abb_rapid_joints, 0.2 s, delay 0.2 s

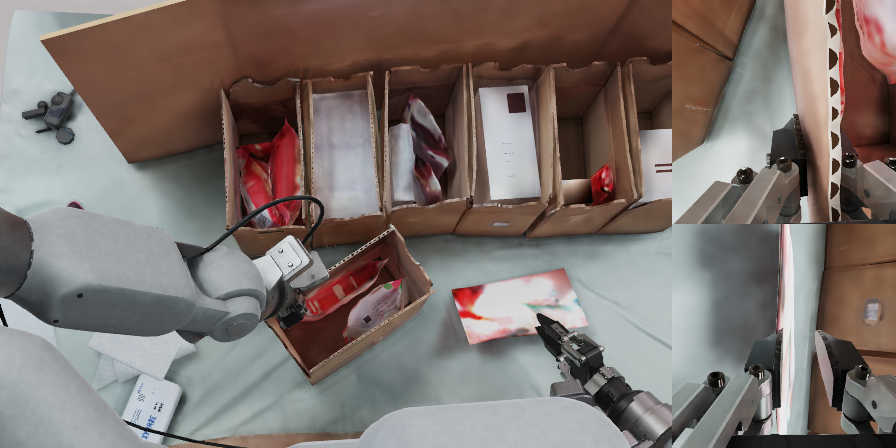R joints -124 57 41 113 -61 22 3, 236 -239 66, 73 42 -53, 55 8 83, 24. L joints 129 54 -54 -129 -99 16 -20, 291 119 124, 13 -22 -97, -87 -49 -1, 5. Camera 97 77 1275, 25 -1 -97, -6 -100 0
T_ROB_R: MoveAbsJ [-123.7,57.0,40.9,113.1,-61.4,21.6,2.6], vmax, fine, tool0;
T_ROB_R: g_MoveTo 23.9;
T_ROB_L: MoveAbsJ [129.3,54.4,-54.0,-128.8,-98.9,16.1,-19.7], vmax, fine, tool0;
T_ROB_L: g_MoveTo 5.5;

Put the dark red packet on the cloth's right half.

T_ROB_R: MoveAbsJ [-131.6,55.2,47.3,117.7,-58.3,24.1,2.0], vmax, fine, tool0;
T_ROB_R: g_MoveTo 50.3;
T_ROB_L: g_MoveTo 0.0;
